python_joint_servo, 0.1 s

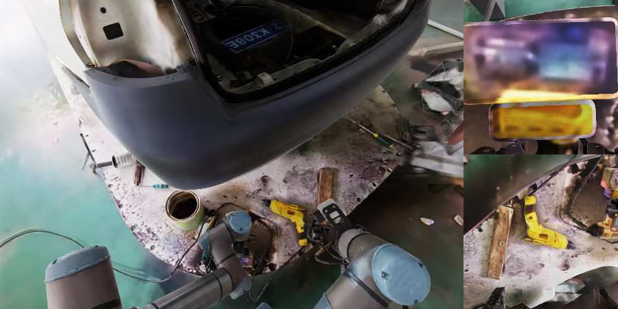R joints 45 -127 110 -95 -71 -40, 374 -368 447, 50 -3 -87, 2 100 -3, 87. L joints 31 -65 106 -131 -90 -54, 406 -119 40, 0 1 -100, 9 100 1, 49. Camera 196 -100 1097, 54 1 -84, 1 -100 -1
right.servo_j([0.777, -2.219, 1.915, -1.665, -1.236, -0.700])
right.gripper.move(0.087)
left.servo_j([0.535, -1.134, 1.855, -2.279, -1.576, -0.935])
left.gripper.move(0.049)

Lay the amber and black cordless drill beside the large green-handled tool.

left.servo_j([0.535, -1.117, 1.865, -2.307, -1.578, -0.935])
left.gripper.move(0.009)
